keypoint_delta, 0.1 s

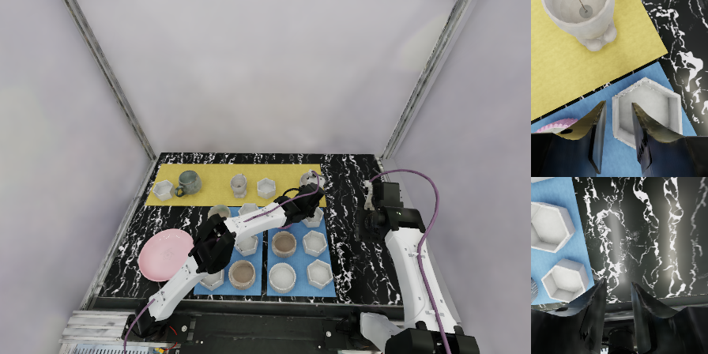R 288 702 349, 6 89 45, 99 -1 -13, 24. L 148 811 543, 34 59 73, 89 4 -45, 24. Camera 885, -2 76 65, 100 2 0

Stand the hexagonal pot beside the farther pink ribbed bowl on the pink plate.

R500500500496500500504500499 L498491502506498500497498504
